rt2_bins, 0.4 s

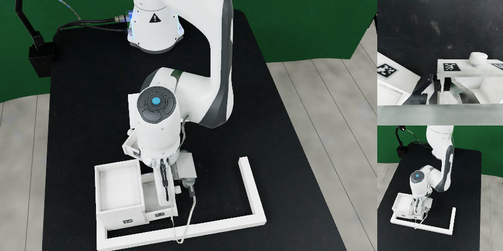R 498 -54 41, -1 -3 -100, 100 1 -1, 5. Camera 853 -56 776, -54 11 -83, 19 98 0

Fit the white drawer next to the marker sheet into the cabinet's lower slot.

0 129 122 127 123 128 124 255
